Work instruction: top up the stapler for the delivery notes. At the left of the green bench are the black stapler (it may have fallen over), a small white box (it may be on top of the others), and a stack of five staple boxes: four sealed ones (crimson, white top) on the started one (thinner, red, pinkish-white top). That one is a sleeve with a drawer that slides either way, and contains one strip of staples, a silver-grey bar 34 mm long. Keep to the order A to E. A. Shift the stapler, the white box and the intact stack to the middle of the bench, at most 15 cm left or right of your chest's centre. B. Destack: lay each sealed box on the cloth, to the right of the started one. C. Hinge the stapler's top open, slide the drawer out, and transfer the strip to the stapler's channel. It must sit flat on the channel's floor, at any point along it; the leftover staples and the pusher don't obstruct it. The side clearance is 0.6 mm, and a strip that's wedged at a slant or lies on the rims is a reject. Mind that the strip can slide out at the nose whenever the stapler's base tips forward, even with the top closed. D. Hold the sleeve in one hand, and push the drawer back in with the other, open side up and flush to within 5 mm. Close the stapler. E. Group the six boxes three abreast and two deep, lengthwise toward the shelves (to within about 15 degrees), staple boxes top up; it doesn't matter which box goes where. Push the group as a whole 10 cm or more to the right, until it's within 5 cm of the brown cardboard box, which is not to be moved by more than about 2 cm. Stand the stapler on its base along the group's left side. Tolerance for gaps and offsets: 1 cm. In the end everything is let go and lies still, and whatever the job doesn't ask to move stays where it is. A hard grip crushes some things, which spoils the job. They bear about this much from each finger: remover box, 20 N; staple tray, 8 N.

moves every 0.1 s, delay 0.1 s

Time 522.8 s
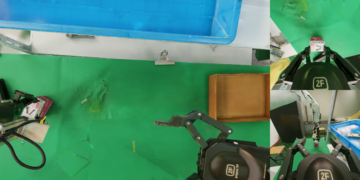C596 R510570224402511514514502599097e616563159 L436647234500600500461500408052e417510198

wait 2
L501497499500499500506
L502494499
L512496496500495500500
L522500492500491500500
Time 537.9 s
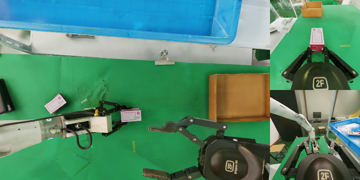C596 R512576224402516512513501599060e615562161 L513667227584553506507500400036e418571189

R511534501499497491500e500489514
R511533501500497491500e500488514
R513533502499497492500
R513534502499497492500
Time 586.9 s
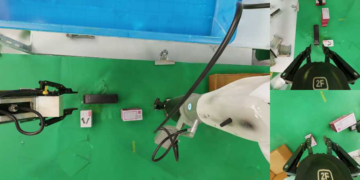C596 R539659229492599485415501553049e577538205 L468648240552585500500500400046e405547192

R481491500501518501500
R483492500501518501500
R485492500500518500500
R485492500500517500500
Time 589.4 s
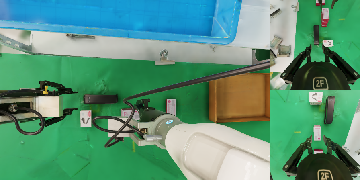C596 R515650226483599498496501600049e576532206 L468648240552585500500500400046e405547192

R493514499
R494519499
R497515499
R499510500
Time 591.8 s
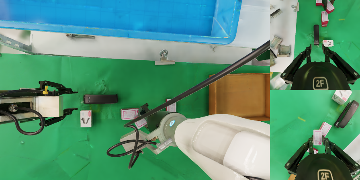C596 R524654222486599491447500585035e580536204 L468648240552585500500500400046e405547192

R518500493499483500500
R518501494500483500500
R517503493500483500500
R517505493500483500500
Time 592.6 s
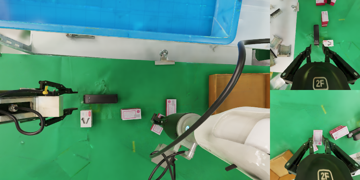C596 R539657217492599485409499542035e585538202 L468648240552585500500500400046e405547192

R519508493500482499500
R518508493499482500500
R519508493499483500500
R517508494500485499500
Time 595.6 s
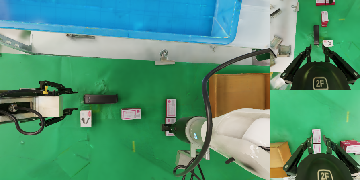C596 R548663214499599483401501514049e586541201 L468648240552585500500500400046e405547192

R482494507500517501500
R482494508500518501500
R482494508500519501500
R482494508501518501500
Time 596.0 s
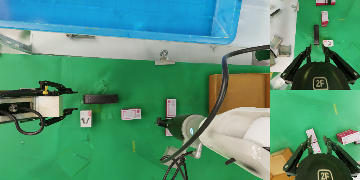C596 R542661216494598484409501540049e585540202 L468648240552585500500500400046e405547192

R482493508501518500500
R482493508500517500500
R482494509500517501500
R482494508501518501500
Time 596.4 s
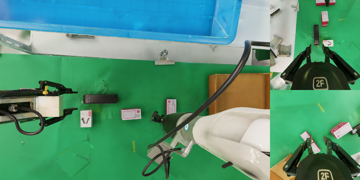C596 R536659219489598486423501564049e584539202 L468648240552585500500500400046e405547192

R483493507501518500500
R483493508501518500500
R483494509501518501500
R483494508500517501500
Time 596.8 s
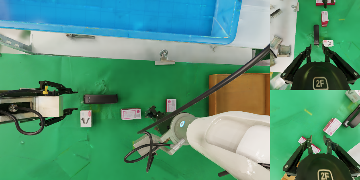C596 R530657221487599490442501581049e583538203 L468648240553585500500500400046e405547192

R483493508500517500500
R482493508501518500500
R483494507501517500500
R486495506501514500500
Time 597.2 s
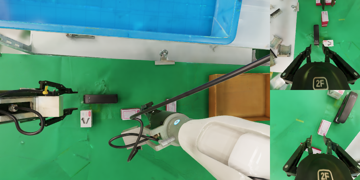C596 R523655223484599494466501594049e582537204 L468648240553585500500500400046e405547192

R490496505501510500500
R492497504500508500500
R493497504500508500500
R492497504500508500500
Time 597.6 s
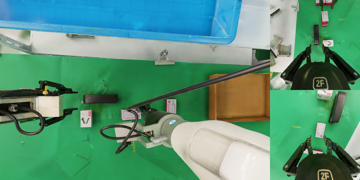C596 R519654225483599497484501599049e579537205 L468648240553585500500500400046e405547192

R492497503500507500500
R495498502500504500500e499503500
R496498503501503500500e499504500
R495498501500505500500
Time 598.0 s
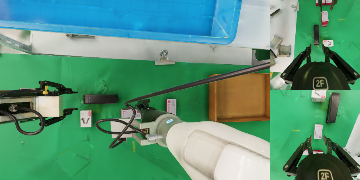C596 R517653226483599498491500600049e578537205 L468648240553585500500500400046e405547192

R496498500500503500500
R498499500
hold
R498499500
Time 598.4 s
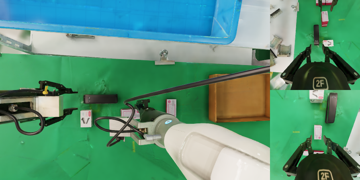C596 R516653226483599499495500600049e578537205 L468648240553585500500500400046e405547192

R498499500
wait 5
R497503500
R494507500
R492515500
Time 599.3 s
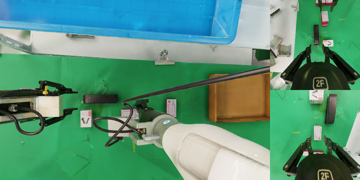C596 R515653226483599499495500600049e577538205 L468648240553585500500500400046e405547192

R492521499
R496517498
R499511499
R501506500500500500494
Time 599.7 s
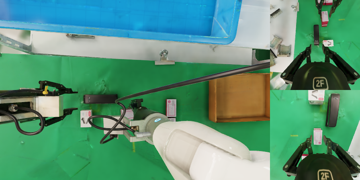C596 R512659226483599499495500600049e574541206 L468648240553585500500500400046e405547192

R501504499500500500494
R501502498500500500487
R502502498499500500487
R502502499499500500487
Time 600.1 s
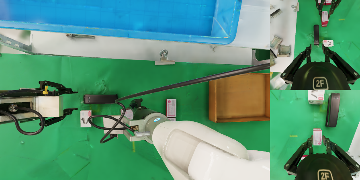C596 R512660226483598499495500600038e574542206 L468648240553585500500500400046e405547192

R501502499500501500490
R501501499500500500493
R501501499500500500494
R501501499500500500495
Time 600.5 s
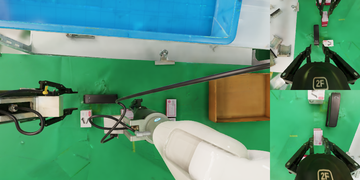C596 R512660226483598499495500600031e574542206 L468648240553585500500500400046e405547192

R501501499500500500495
R501498500500498500505
R500496500500497500500
R501494500500492500500
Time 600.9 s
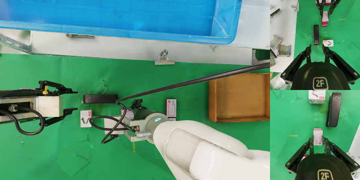C596 R513660226483598499493500600031e574542206 L468648240553585500500500400046e405547192

R501492501500487500500
R503493503500485500500
R506495503500483500500
R509497503500483500500
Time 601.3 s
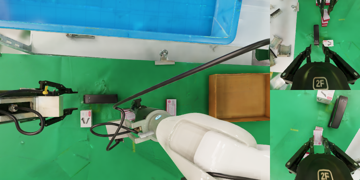C596 R516659226484599494469501595029e574541206 L468648240553585500500500400046e405547192

R510497503500483501500
R511497503500483501500
R512498503500483500500
R512498503500483500500
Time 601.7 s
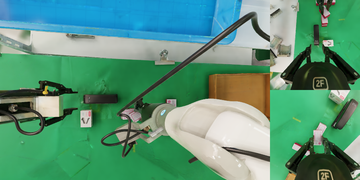C596 R521658227486599490444501583029e573541206 L468648240553585500500500400046e405547192

R510497504500483501500
R510497504500483501500
R510498503501483500500
R511498503501483500500
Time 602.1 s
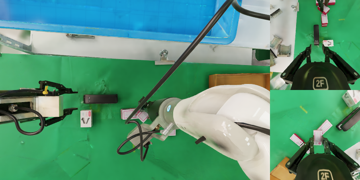C596 R526658228489598487424500565029e572541206 L468648240553585500500500400046e405547192

R512498504500482500500
R512499504500482500500
R509499503500483500500
R510502502500483500500
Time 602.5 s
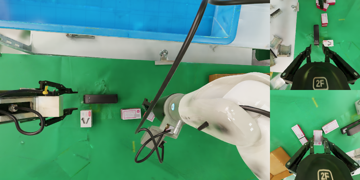C596 R532659229493598484409501542029e569541207 L468648240553585500500500400046e405547192

R510504503500482500500
R512506502500482500500
R511506501500483500500
R511507501500484500500
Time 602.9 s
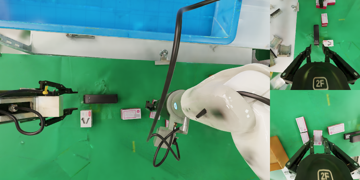C596 R537661230497598483401500516029e566542207 L468648240553585500500500400046e405547192

R509508501500485500500
R505506501500492499500
R502506500500497499500
R501507500e497499501
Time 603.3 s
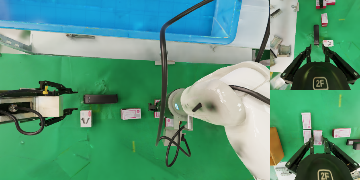C596 R539663230500598482400500502029e564543207 L468648240553585500500500400046e405547192

R501508501500498500500e498499501
R499506503
R498504503
R499505500
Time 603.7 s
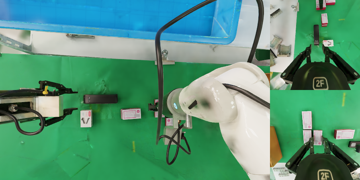C596 R540666230501598482400501500029e563544208 L468648240553585500500500400046e405547192

R499506501
R499504501
hold
hold
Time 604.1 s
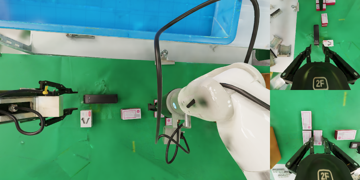C596 R540667230500598482400500500029e562545207 L468648240553585500500500400046e405547192

hold
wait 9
R499501501501499500514
R499501501501499500510
R500501501501500500507
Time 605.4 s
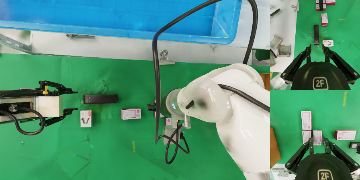C596 R539668230500598483400500499039e562545207 L468648240553585500500500400046e405547192

R502500501
hold
hold
R501496501
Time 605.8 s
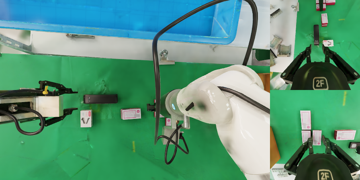C596 R539668230500599483400500499039e563544207 L468648240553585500500500400046e405547192

R501492501
R497488500500505500511
R494486499500510501511
R490489499500514501507
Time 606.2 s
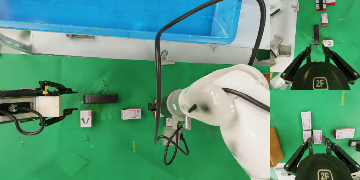C596 R539665230500599483400501505045e564543208 L468648240553585500500500400046e405547192

R488493499500517501500
R485495499500518501500
R486494500500518501500
R485494500500518501500
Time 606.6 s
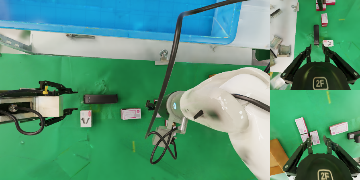C596 R535663229495599483406501534049e568541207 L468648240553585500500500400046e405547192

R486495500500518501500
R485495500501518501500
R486494500501518501500
R487494500501517501500
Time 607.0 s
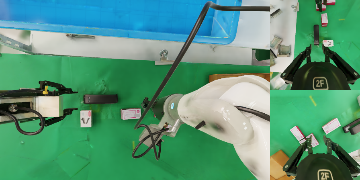C596 R530662228491599485417501556049e571540207 L468648240553585500500500400046e405547192

R489495500500518501500
R489495499500517501500
R488495499500518500500
R488495500501518500500
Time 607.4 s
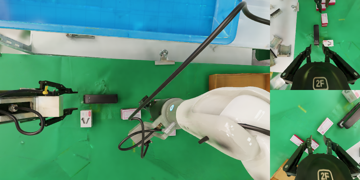C596 R526660228487598488436501577049e574539206 L468648240553585500500500400046e405547192

R488495500501517500500
R489495500500517500500
R488495500500517501500
R489495500501516501500
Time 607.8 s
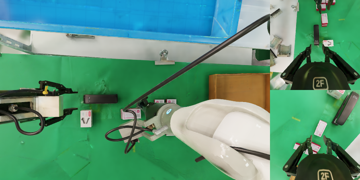C596 R521659227484598493463501593049e576537206 L468648240553585500500500400046e405547192

R491496500501515500500
R493496500501510500500
R493496500500509500500
R492496500500511500500e500503499
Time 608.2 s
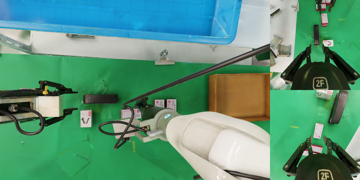C596 R518658226483599496482501598049e577536206 L468648240553585500500500400046e405547192

R491496500501510500500e501504499
R492497498500507501500
R494498498500506501500
R496498499500503501500
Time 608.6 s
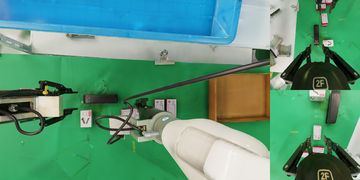C596 R516657226483599499495500600049e577537206 L468648240553585500500500400046e405547192

R498499499
hold
R498499499
R497498499
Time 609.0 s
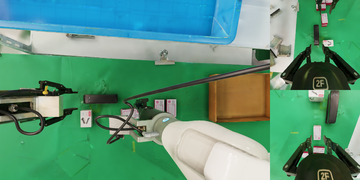C596 R516657226483598499495500600049e577537205 L468648240553585500500500400046e405547192

R498498499
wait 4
R497504500
R495508500
R494516499
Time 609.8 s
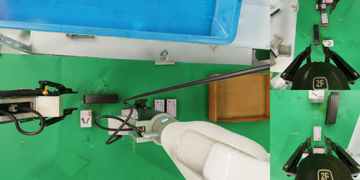C596 R515657226482598499495500600049e576538206 L468648240553585500500500400046e405547192

R495522498
R498518498
R500511499
R501506500500500499494
